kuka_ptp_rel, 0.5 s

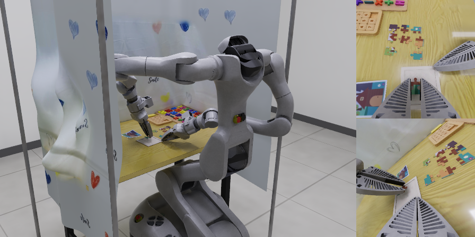R joints -113 -9 -28 -128 47 -21 -36, 449 29 18, 80 29 -52, -10 -79 -60, 0. L joints -9 45 115 -94 -47 29 -43, 517 76 35, 1 -40 -92, -100 0 -1, 22. Camera -1018 1156 810, 72 -60 -34, -64 -77 0

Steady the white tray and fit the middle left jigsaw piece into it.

L: PTP_REL {A1 -3.77, A2 2.32, A3 4.76, A4 -3.98, A5 -3.08, A6 0.88, A7 3.13}
L: GRIP(19.0)
